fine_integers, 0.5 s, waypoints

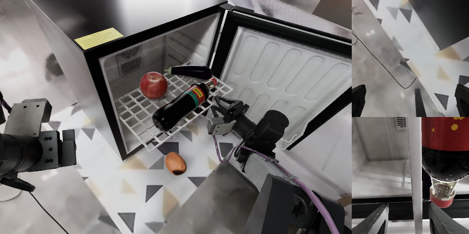R 405 -239 262, 89 46 -2, 5 -5 100, 39. L 272 202 319, 49 3 -87, 2 -100 -2, 90. Camera 53 -3 697, 58 -18 -80, -18 -98 8
40534,-23926,26201,10123,15558,15840,3916,27163,20154,31896,-30134,-202,-7868,8960

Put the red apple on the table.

36706,-26280,26689,11221,15326,16128,4012,27161,20151,31903,-30134,-199,-7871,8960
